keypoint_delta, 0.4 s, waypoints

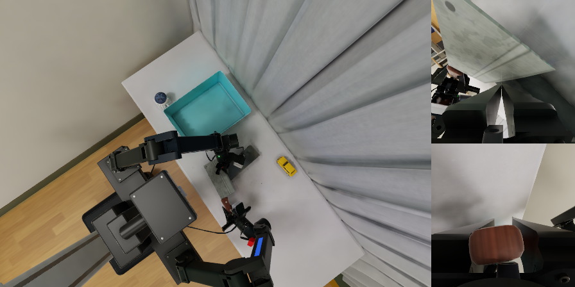R 49 964 -221, -64 57 52, -77 -48 -41, 22. L 53 959 -52, 24 65 -72, 35 63 69, 0. Camera 1003, 0 100 9, 100 0 0

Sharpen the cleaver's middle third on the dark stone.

R490497495496488505512500515 L492475491491502498493502498
